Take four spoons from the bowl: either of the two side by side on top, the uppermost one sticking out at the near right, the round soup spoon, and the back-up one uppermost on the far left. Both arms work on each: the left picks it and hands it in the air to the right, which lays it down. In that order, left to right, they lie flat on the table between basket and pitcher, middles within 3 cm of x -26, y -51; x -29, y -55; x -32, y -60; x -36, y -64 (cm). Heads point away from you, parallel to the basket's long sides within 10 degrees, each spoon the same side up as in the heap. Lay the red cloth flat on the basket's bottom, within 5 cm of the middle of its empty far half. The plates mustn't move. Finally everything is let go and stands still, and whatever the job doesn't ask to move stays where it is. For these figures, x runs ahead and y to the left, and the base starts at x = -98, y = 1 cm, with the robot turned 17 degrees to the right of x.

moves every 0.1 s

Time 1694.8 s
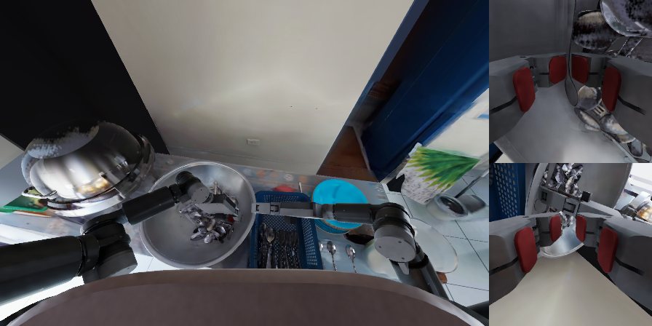C551 R511663319428562531432429481032e603627236 L487718326538593500409537520006e416604278 E500550

L500501500500500500507
hold
L500500500500500500507
R500500500500500500507
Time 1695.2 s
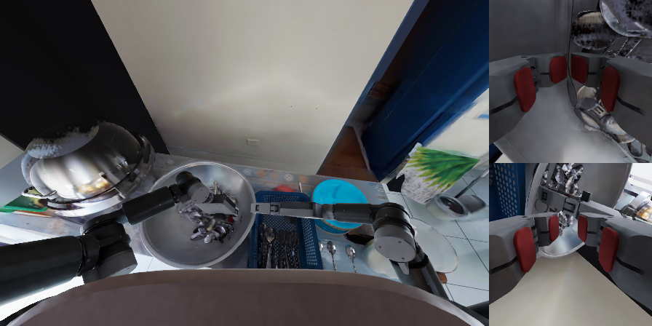C551 R511663319428562531432429481035e603627236 L487718326538593500409537520006e416604278 E500550

L500500500500500500505
L500500500500500500505
L500500500500500500506
L500500500500500500505
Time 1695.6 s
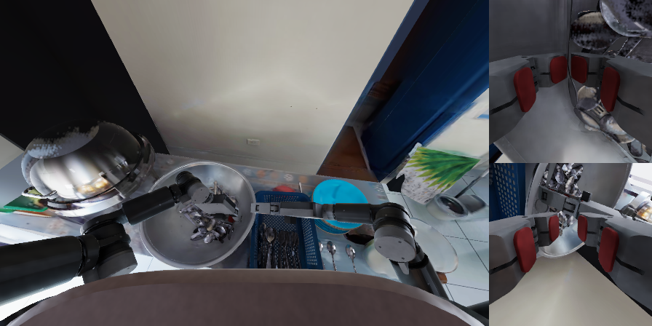C551 R511663319428562531432429481031e603627236 L487718326538593500409537520005e416604278 E500550

L500500500500500500506
L500500500500500500506
L500500500500500500505
L500500500500500500507
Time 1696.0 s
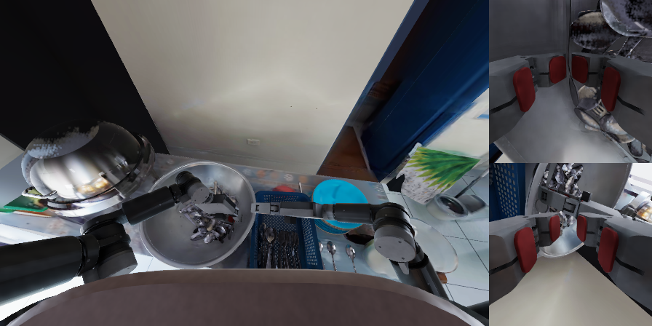C551 R511663319428562531432429481030e603627236 L487718326538593500409537520007e416604278 E500550

hold
R500500500500500500507 L500500500500500500507
hold
L500500500500500500507
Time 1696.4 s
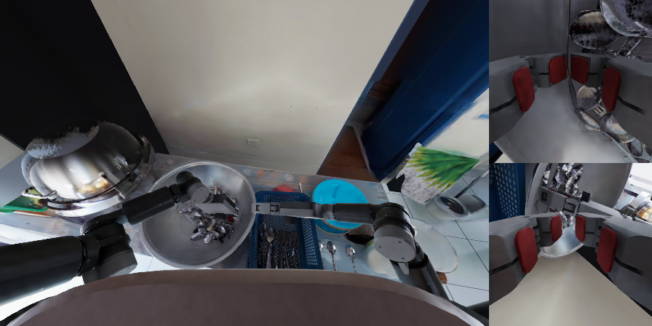C551 R511663319428562531432429481031e603627236 L487717326538593500409537520005e416604278 E500550

R500500500500500500506 L500500500500500500506
L501500500500500500506
L500501500500500500505
R500500500500500500505 L500500500500500500506
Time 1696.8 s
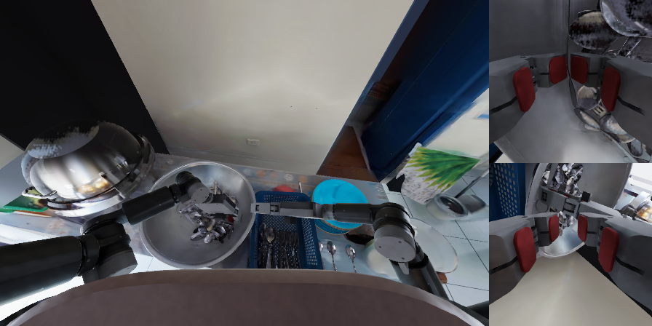C551 R511663319428562531432429481035e603627236 L487718326538593500409537520005e416604278 E500550

L500500500500500500505
L500500500500500500505
L500500500500500500506
hold
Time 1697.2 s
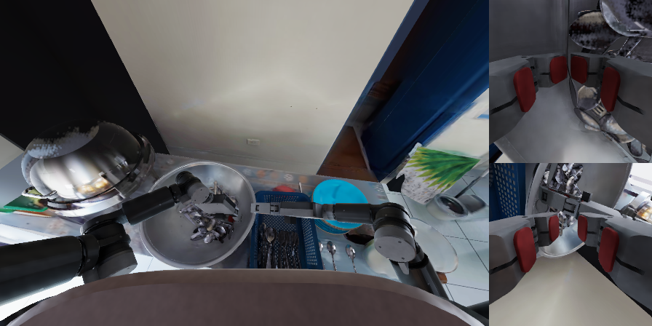C551 R511663319428562531432429481032e603627236 L487718326538593500409537520006e416604278 E500550

L500500500500500500507
hold
R500500500500500500505 L500500500500500500507
hold
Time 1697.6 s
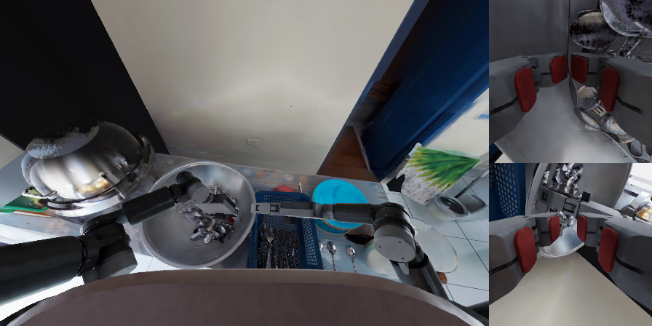C551 R511663319428562531432429481033e603627236 L487718326538593500409537520007e416604278 E500550

L500500500500500500505
R500500500500500500505 L500500500500500500505
hold
L500501500500500500506
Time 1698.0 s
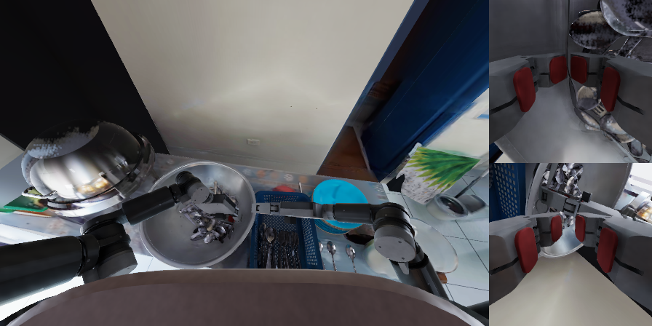C551 R511663319428562531432429481027e603627236 L487717326538593500409537520005e416604278 E500550

L500500500500500500506
hold
L501500500500500500506
hold
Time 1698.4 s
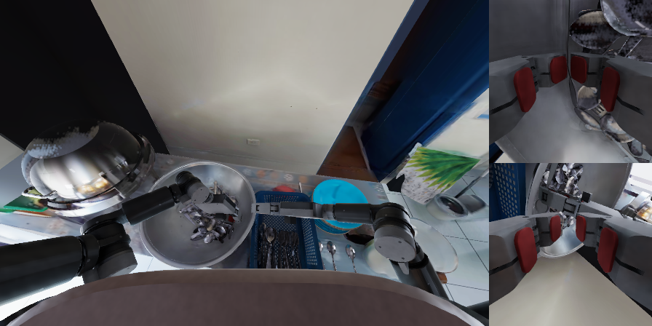C551 R511663319428562531432429481032e603627236 L487717326538593500409537520005e416604278 E500550

R500501500500500500506 L500501500500500500507
L500500500500500500505
L500500500500500500505
R500500500500500500505 L500500500500500500507
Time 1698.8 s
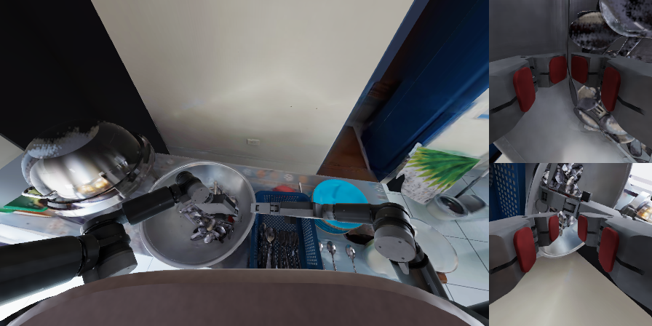C551 R511663319428562531432429481034e603627236 L487718326538593500409537520006e416604278 E500550

hold
L500501500500500500507
R500500500500500500506 L500500500500500500506
L499498500500500500507
